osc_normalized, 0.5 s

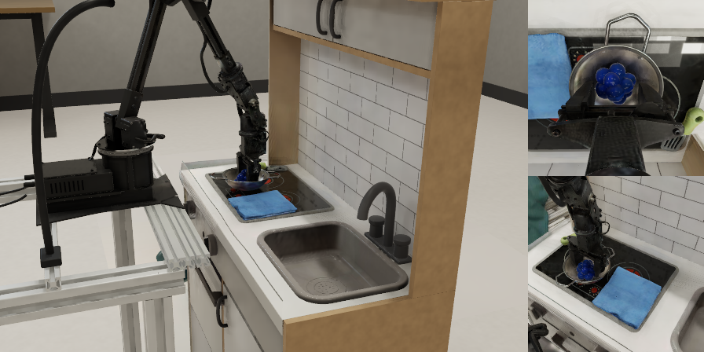R 254 94 82, 2 1 -100, -1 100 1, 51. Camera -100 -1027 513, 31 89 -34, 95 -33 1

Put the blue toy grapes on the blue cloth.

[0.000, 0.002, -0.011, -0.008, -0.006, 0.001, -0.24]
